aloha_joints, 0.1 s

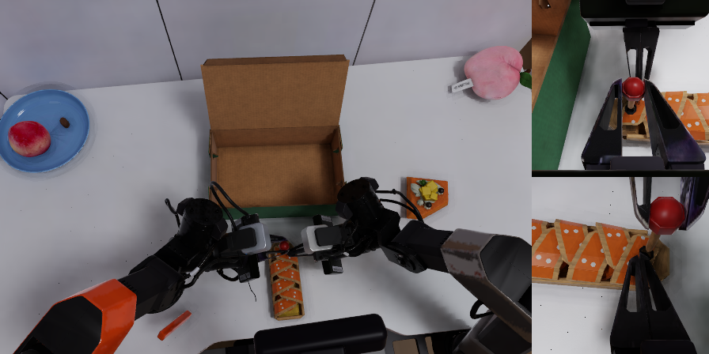R joints 38 104 -40 -17 41 -39, 212 -17 50, -3 83 -56, 100 5 2, 0. L joints -42 99 -39 -26 -38 29, 219 4 95, 6 -88 -47, -100 -5 -2, 17. Camera 74 50 870, 34 -4 -94, -11 -99 0
[-0.736, 1.722, -0.675, -0.450, -0.661, 0.503, 0.18, 0.671, 1.807, -0.703, -0.302, 0.713, -0.685, 0.00]

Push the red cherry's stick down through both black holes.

[-0.734, 1.731, -0.658, -0.474, -0.660, 0.503, 0.00, 0.673, 1.813, -0.711, -0.275, 0.709, -0.684, 0.00]
